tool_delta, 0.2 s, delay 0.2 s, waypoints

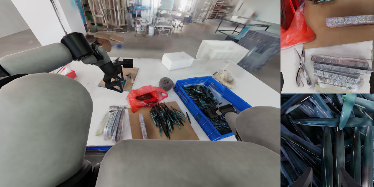R 572 633 410, 13 89 44, 93 -27 26, 28. L -85 319 365, 42 91 4, 9 0 -100, 89. Base. Camera 676, 3 72 69, 100 -4 0

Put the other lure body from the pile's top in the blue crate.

R540505417496504510501 L499500501499500500500
